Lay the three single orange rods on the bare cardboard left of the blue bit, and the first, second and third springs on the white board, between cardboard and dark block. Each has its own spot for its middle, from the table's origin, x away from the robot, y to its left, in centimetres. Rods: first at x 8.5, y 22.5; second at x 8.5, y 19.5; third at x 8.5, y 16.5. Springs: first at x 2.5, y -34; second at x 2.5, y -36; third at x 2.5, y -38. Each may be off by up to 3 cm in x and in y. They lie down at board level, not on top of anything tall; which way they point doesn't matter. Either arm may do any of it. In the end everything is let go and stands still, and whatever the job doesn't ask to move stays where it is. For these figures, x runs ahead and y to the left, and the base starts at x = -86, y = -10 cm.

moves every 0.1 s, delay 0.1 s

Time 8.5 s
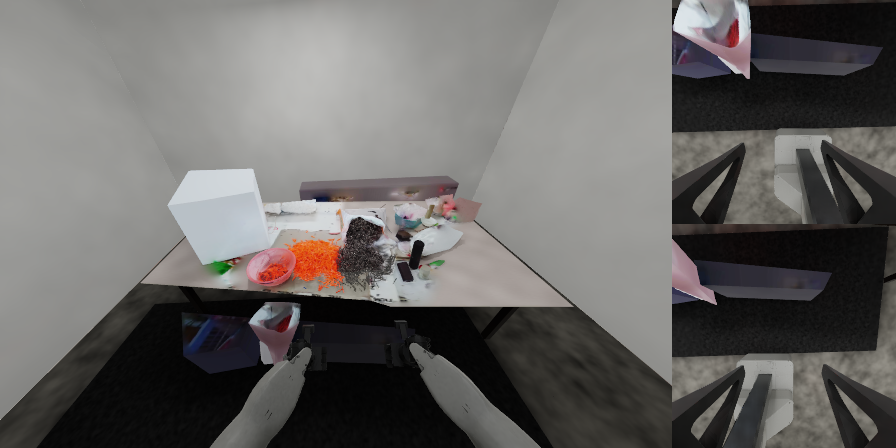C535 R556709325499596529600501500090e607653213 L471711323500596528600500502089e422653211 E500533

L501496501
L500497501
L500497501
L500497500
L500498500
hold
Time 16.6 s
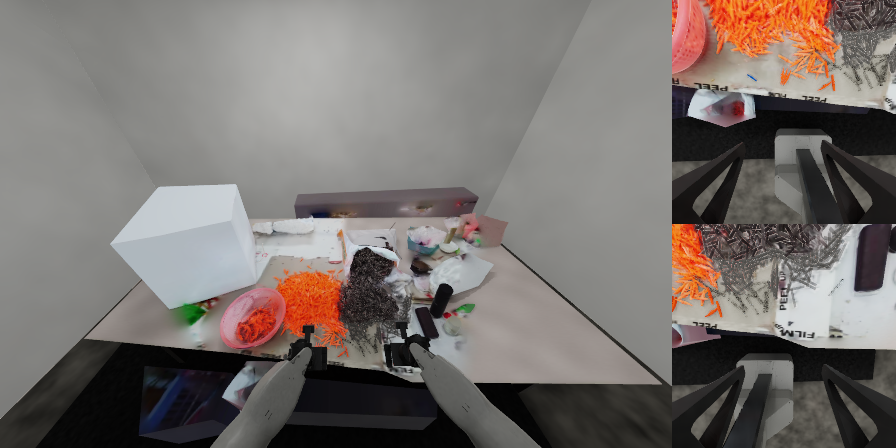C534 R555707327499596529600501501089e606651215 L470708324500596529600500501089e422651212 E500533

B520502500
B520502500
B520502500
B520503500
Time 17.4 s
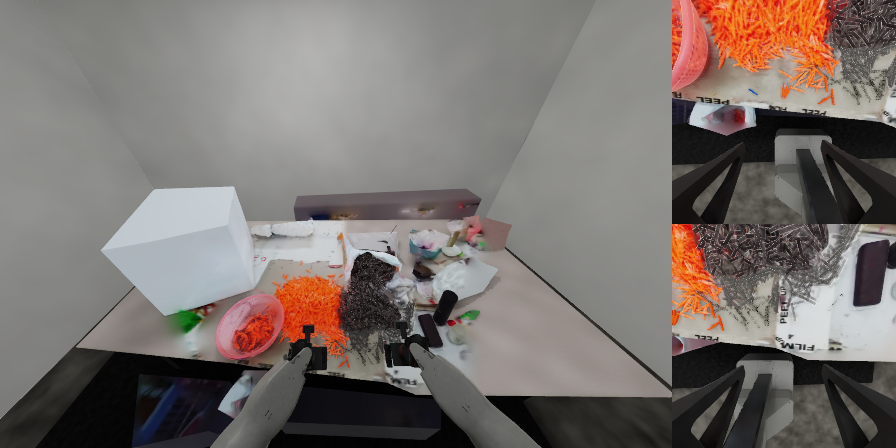C534 R553709330499596529600501501089e604653219 L468710328500596529600500502089e419653216 E500533

B519502500
B519502500
B519502500
B520502500
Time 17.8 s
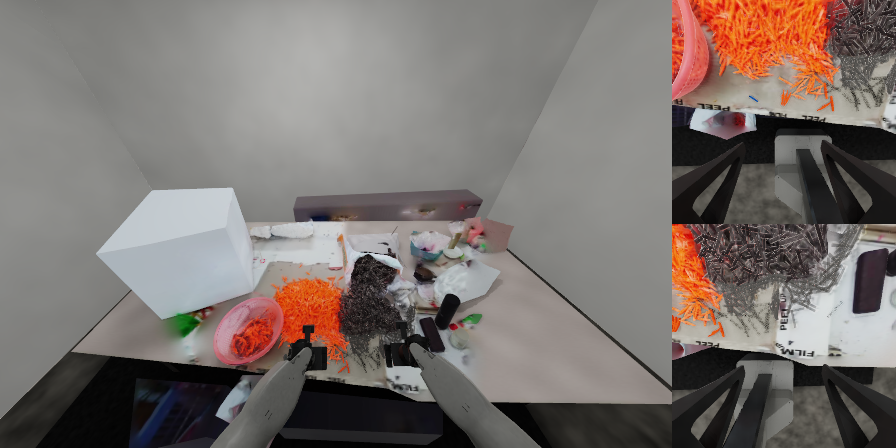C534 R557706327499596529600501501089e608650215 L472707324500596529600500501089e423650212 E500533

B520502500
B520502500
B520502500
B520502500
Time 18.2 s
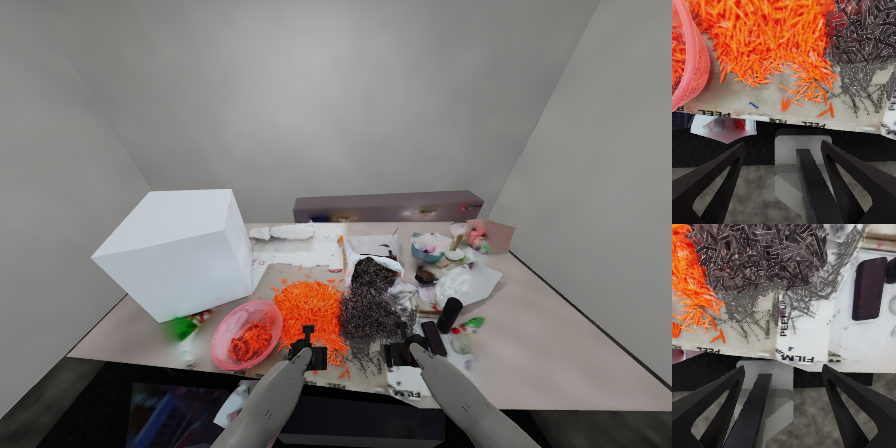C534 R560705328499596529600501501089e612649217 L475706326500596529600500502089e427649213 E500533

B520502500
B520502500
B520502500
B520502500
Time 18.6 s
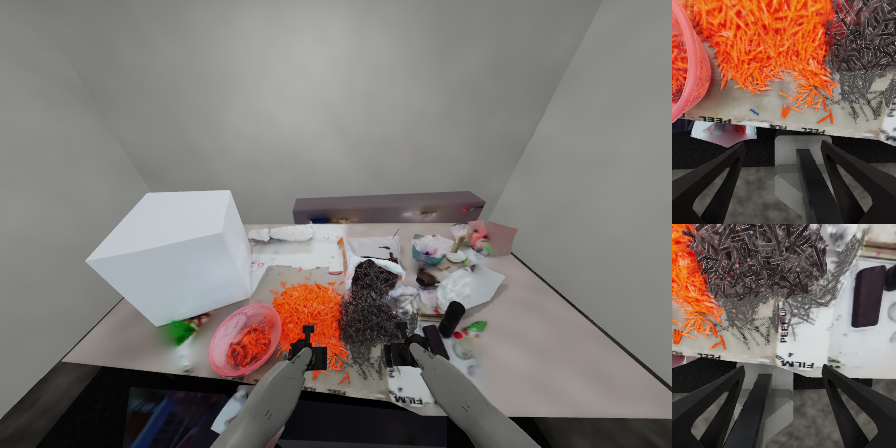C534 R558705327499596529600501501089e609649216 L473706324500596529600500502089e424649212 E500533

B520503500
B520503500
B520503500
B520502500
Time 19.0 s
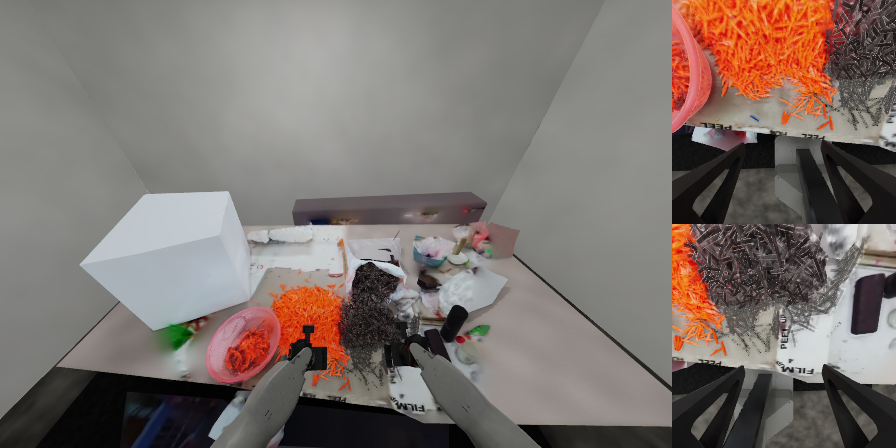C533 R556704329499596529600501500089e607648217 L471705327500596529600500501089e422648215 E500533

B520502500
B519502500
B519502500
B514502500
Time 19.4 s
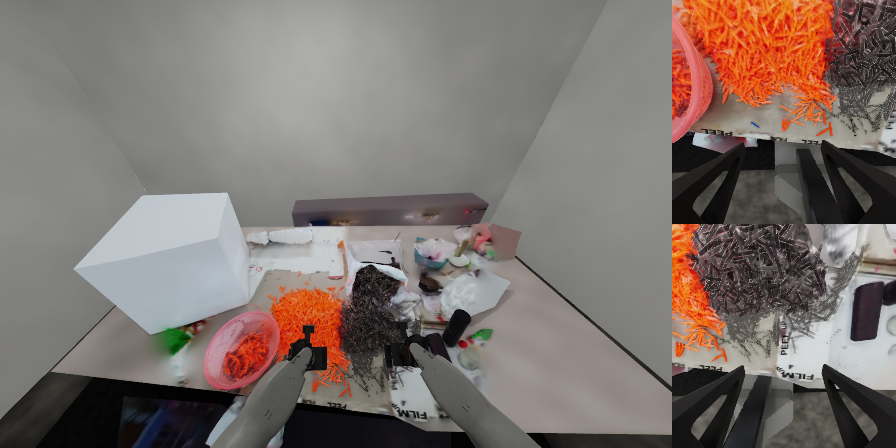C534 R557705328499596529600501500089e607649216 L472706326500596529600500501089e422649215 E500533

B510502500
B505502500
hold
hold
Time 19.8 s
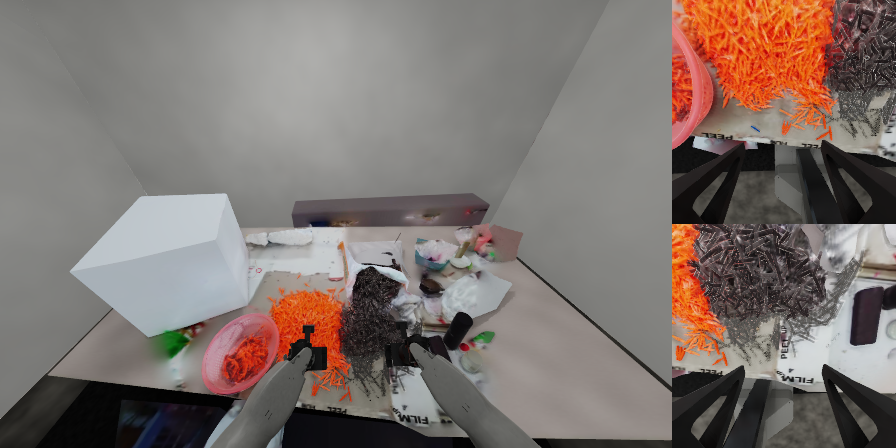C535 R557709329499596529600501501089e609653218 L472710326500596529600500502089e424652214 E500533

hold
L506505497499507500495
L512511494498514501495
L511513494498517502490e460479529
L501511500500516503490e463478532
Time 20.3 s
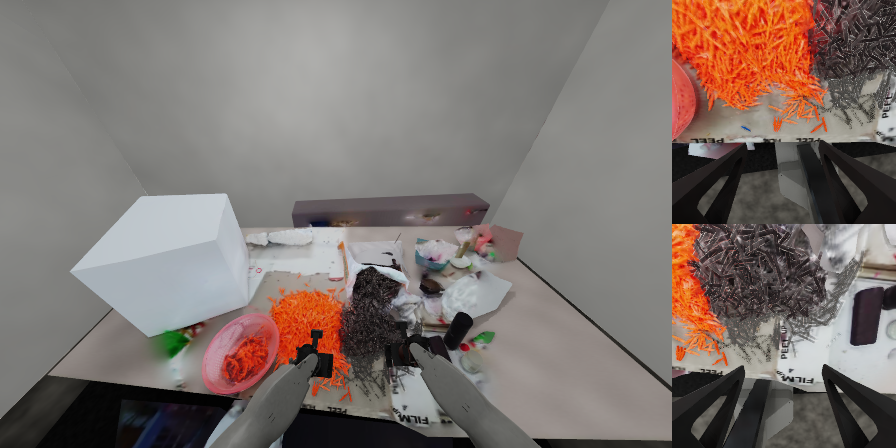C535 R557709329499596529600501501089e609653218 L479714322505596526599498488083e419650218 E500533

L500508504501516503490
L503509502500516503490
L509512498499516502490e481481533
L512512496498517502490e482480536
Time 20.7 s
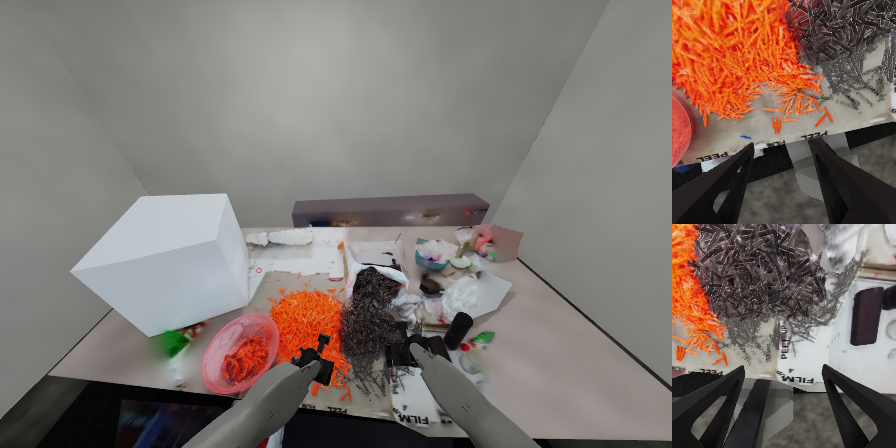C535 R557709329499596529600501501089e609653218 L482719320508597523594500465066e408643229 E500533

L508509502499517502490
L504508507500516502490
L506509505501516502490
L510511499499516502490e494480538
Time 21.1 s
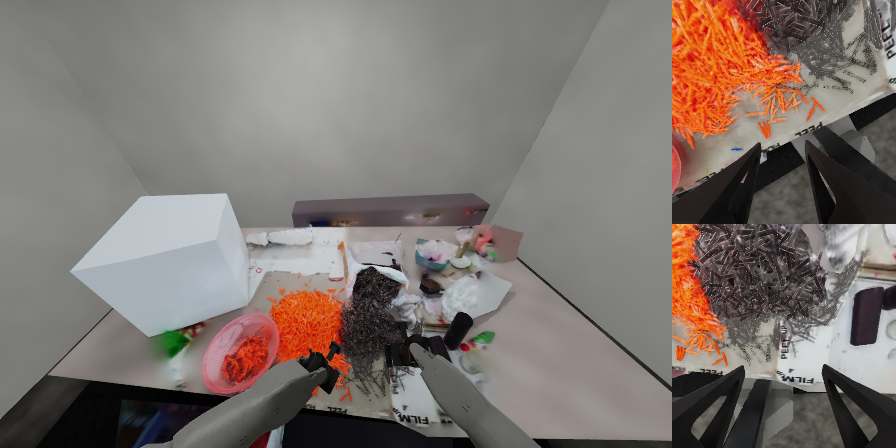C535 R557709329499596529600501501089e609653218 L488725318513598518582500443049e404638240 E500533

L512511498499516502490e496479542
L512512500499518501490e499478544
L512511504500519502491e503479545
L513510507500520502495e508481544
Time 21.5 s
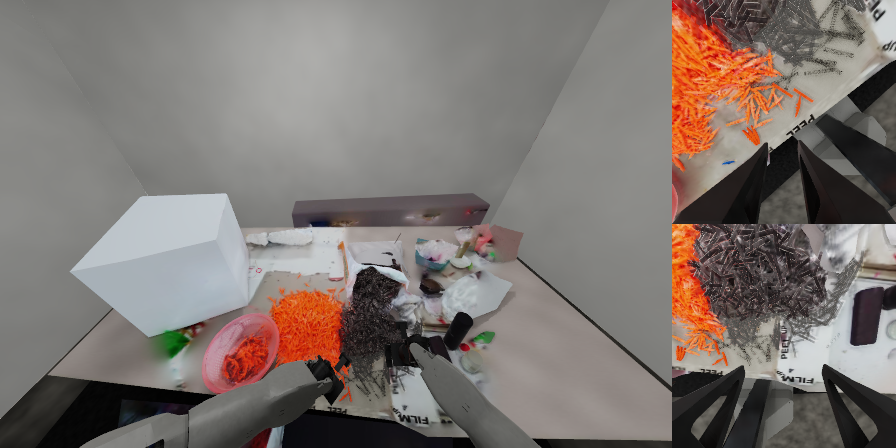C535 R557709329499596529600501501089e609653218 L493732312514598511569498427033e403633252 E500533

L518515505500514501500e515490534
L522517502501508500500
L521515500501504499500
L513511494
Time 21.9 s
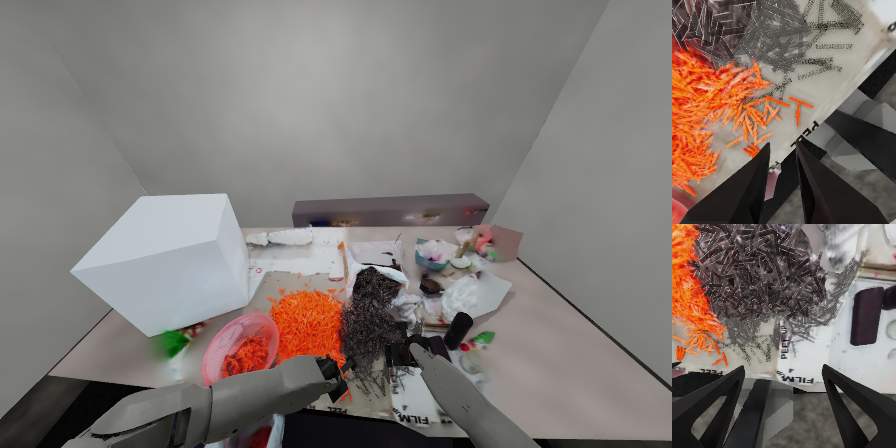C535 R557709329499596529600501501089e609653218 L498737314515598510556500417030e407630263 E500533

L506512494
L504512498e508501505
L502512500e508500506
L503510498
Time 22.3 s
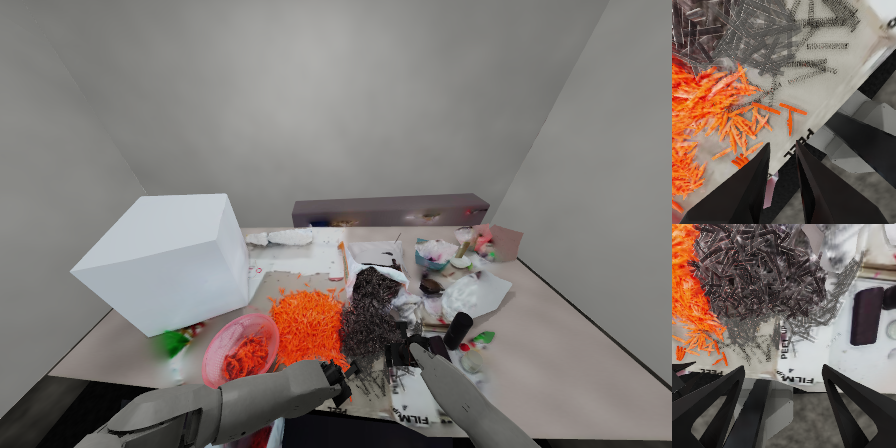C535 R557709329499596529600501501089e609653218 L501743311515598509555499416030e411632264 E500533

L506505501
L505505502
L503506499
L503507499
